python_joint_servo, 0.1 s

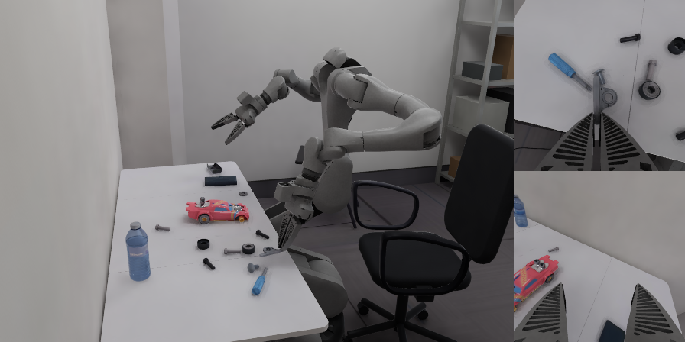R joints -120 -62 42 -160 90 -60 -35, 442 -205 272, 80 21 -56, 43 -86 28, 119. L joints 160 54 -55 -141 -118 41 57, 262 433 69, 35 14 -93, 36 -93 0, 9. Camera 485 1786 829, -10 -93 -34, -99 10 0
right.servo_j([-2.102, -1.084, 0.732, -2.801, 1.577, -1.053, -0.611])
right.gripper.move(0.119)
left.servo_j([2.801, 0.940, -0.968, -2.459, -2.055, 0.711, 0.989])
left.gripper.move(0.009)

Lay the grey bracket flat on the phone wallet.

right.servo_j([-1.936, -1.099, 0.538, -2.741, 1.401, -1.005, -0.441])
left.gripper.move(0.000)
